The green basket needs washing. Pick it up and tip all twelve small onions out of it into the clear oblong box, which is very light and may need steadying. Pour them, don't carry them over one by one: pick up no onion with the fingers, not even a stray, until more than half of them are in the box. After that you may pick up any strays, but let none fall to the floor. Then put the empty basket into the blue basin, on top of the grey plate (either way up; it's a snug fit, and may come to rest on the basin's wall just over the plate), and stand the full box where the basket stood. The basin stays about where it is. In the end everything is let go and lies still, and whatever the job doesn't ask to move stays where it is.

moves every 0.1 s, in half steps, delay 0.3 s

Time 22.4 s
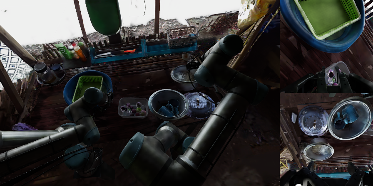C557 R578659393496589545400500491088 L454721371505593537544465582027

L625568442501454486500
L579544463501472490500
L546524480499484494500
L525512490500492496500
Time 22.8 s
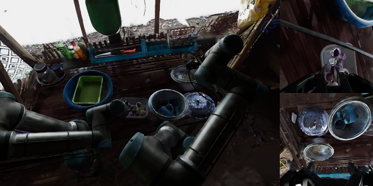C557 R578659393496589545400500491088 L478732361502593537514463592027

L512504495
L506502497
hold
hold
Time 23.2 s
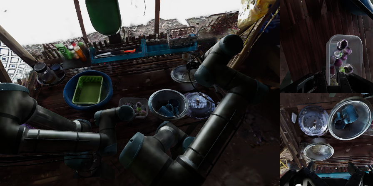C557 R578659393496589545400500491088 L485737358501593537504463593027

hold
hold
hold
L498514502
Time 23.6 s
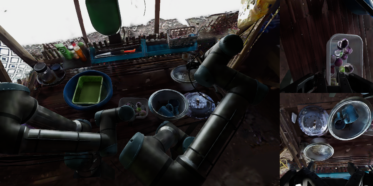C557 R578659393496589545400500491088 L486737358502593537503463593027

L496528504
L497548512
L496564520
L496566522
L496564524
L496554520
L495544516
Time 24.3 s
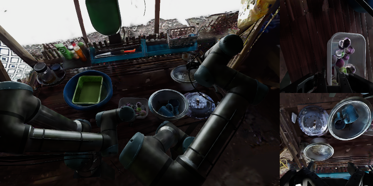C557 R578659393496589545400500491088 L486741359502593537504463593027

L495530511
L495518507
L496510504
L496506502
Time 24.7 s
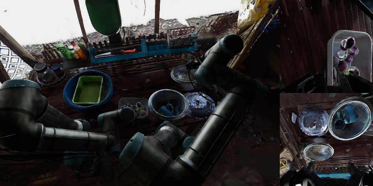C557 R578659393496589545400500491088 L486748361502593537504463593027

L496504502
L496502500
L496502500
hold
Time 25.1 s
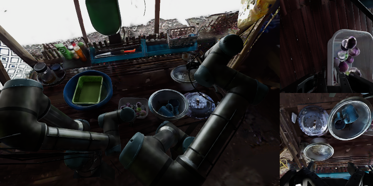C557 R578659393496589545400500491088 L486749362502593537504463593027

hold
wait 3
L500498502500498500473
L501498506500498500473
L501498508500498500473
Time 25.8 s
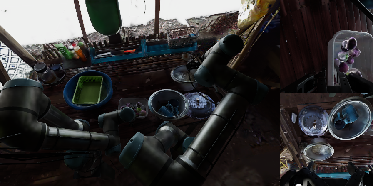C557 R578659393496589545400500491088 L486750362502593537504463593027

L503496508
L501494506500500500487
L498490504500500500493
L492474501500500500493
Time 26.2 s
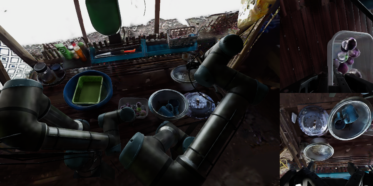C557 R578659393496589545400500491088 L485750362501593537503463593011

L486456499500500500493
L471420493
L457390488
L454352484502498500493
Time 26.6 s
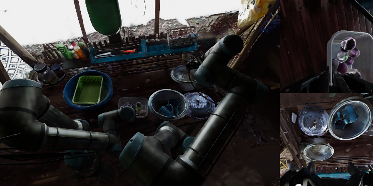C557 R578659393496589545400500491088 L485748363501593537503463593008

L456324482502496498493
L449306487502494498493
L439298494500490498493
L406314509500488498493
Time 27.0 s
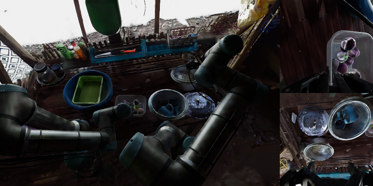C557 R578659393496589545400500491088 L480737362500593537503463593008

L376336523500486500493
L343376539500486500493
L320410549500488500493
L306444556500488500493
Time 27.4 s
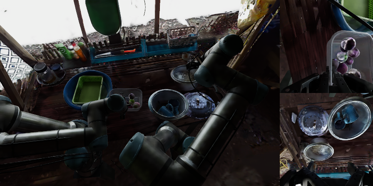C557 R578659393496589545400500491088 L473714361499593537499463593008

L297466559500490500493
L293482559500490498493
L290494557502490498493
L288500556502492500493
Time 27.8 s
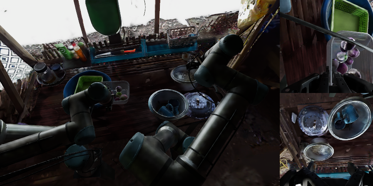C557 R578659393496589545400500491088 L453702367497593537494463593008

L286502554502492500493
L286502552502492500493
L284500550500494500493
L283494548500494500493
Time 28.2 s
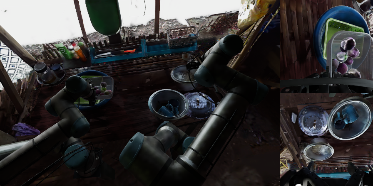C557 R578659393496589545400500491088 L427700374496593537490463592008

L283486548
L283480548502494500493
L281478546
L281480546
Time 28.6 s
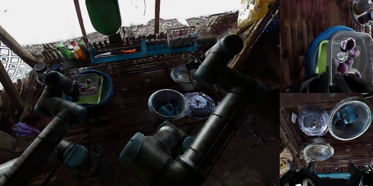C557 R578659393496589545400500491088 L402701380495593536488463592008

L281484544502494500493
L281500544
L281514542502494500493
L289542541502494500493
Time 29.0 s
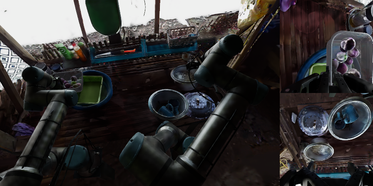C557 R578659393496589545400500491088 L376699385494593536486463592008

L295566539502494500493
L312602535502492500493
L330628532502492500493
L366658526500494500493
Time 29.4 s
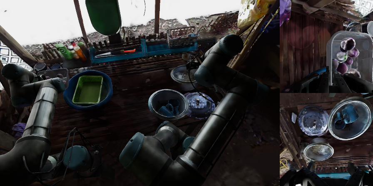C557 R578659393496589545400500491088 L350700391493593536483463591008

L396680522
L433688516
L461692512
L481666508
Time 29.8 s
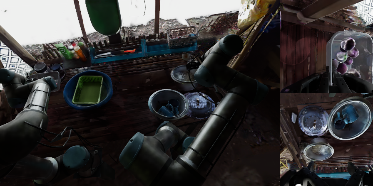C557 R578659393496589545400500491088 L330714395492593536480463591008

L492640505
L498604504
L500576502
L502550502
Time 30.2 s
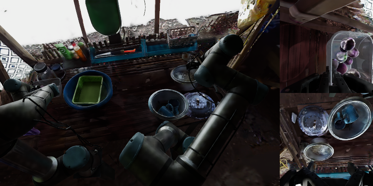C557 R578659393496589545400500491088 L323736396492593536480463591008

L502534502
L502520502
L500512502
L500506502
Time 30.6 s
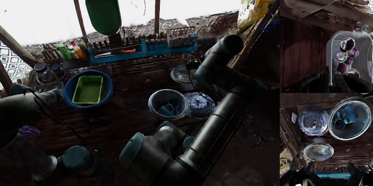C557 R578659393496589545400500491088 L323747397492593536480463591008

L500504502
hold
hold
hold
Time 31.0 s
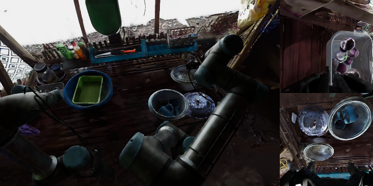C557 R578659393496589545400500491088 L323749396492593536480463591008

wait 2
L502502500500500500521
L502502500500500500521
L502504500500500500521
L502504500500500500521
L502494498500500500510
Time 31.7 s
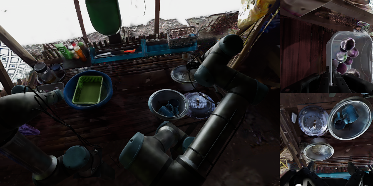C557 R578659393496589545400500491088 L323749397492593536480463591008

L501482494
L503456484
L506428473
L506394459
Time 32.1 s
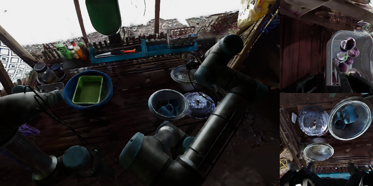C557 R578659393496589545400500491088 L324749397492593536480463591029

L509366449
L509372449
L508382455
L505416469
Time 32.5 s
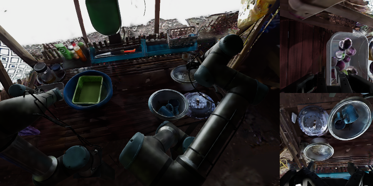C557 R578659393496589545400500491088 L324742394492593536480463591028

L502444480
L499468490
L497482494
L498488498
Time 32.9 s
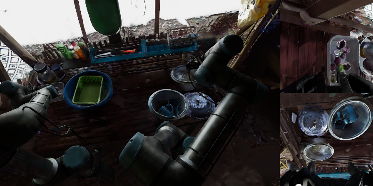C557 R578659393496589545400500491088 L326729389492593536480463591028

L496492498
L496494500
L498496500
hold
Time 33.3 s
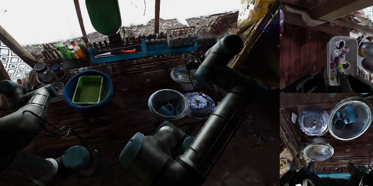C557 R578659393496589545400500491088 L326726388492593536480463591028

hold
hold
hold
hold
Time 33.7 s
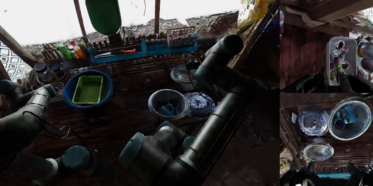C557 R578659393496589545400500491088 L326726388492593536480463591028

hold
hold
hold
hold
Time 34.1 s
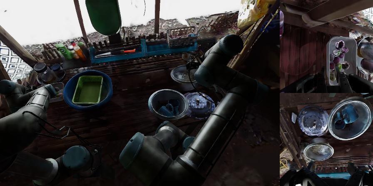C557 R578659393496589545400500491088 L326725388492593536480463591028

hold
hold
hold
hold
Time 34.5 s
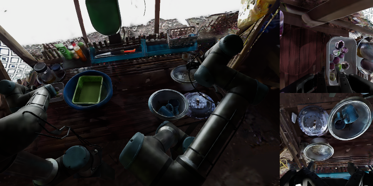C557 R578659393496589545400500491088 L325725388492593536480463591028

hold
hold
hold
hold
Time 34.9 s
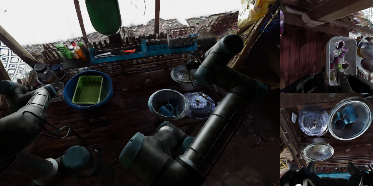C557 R578659393496589545400500491088 L326726388492593536480463591028

done
